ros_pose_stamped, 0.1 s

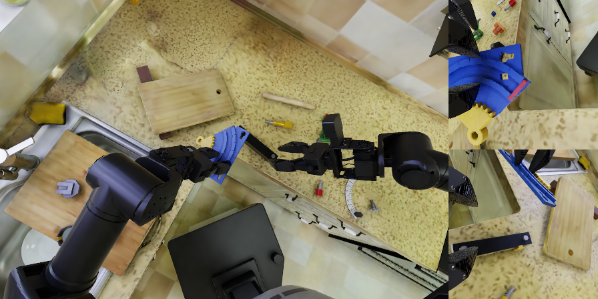R 385 -210 112, 40 49 -78, 39 -86 -34, 61. L 429 -44 130, -2 -67 -74, 82 42 -39, 38. Camera 363 79 799, 13 -20 -97, -36 -92 14
right_pose: {position: {x: 0.3851, y: -0.2101, z: 0.1121}, orientation: {x: -0.931, y: -0.149, z: -0.249, w: 0.223}}
right_gripper: {position: 0.0607}
left_pose: {position: {x: 0.4292, y: -0.0438, z: 0.1304}, orientation: {x: 0.433, y: 0.827, z: -0.322, w: 0.158}}
left_gripper: {position: 0.0378}

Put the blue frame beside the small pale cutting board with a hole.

right_pose: {position: {x: 0.3853, y: -0.2115, z: 0.1054}, orientation: {x: -0.934, y: -0.167, z: -0.249, w: 0.195}}
right_gripper: {position: 0.0616}
left_pose: {position: {x: 0.4385, y: -0.0374, z: 0.1224}, orientation: {x: 0.469, y: 0.824, z: -0.277, w: 0.153}}
left_gripper: {position: 0.0000}
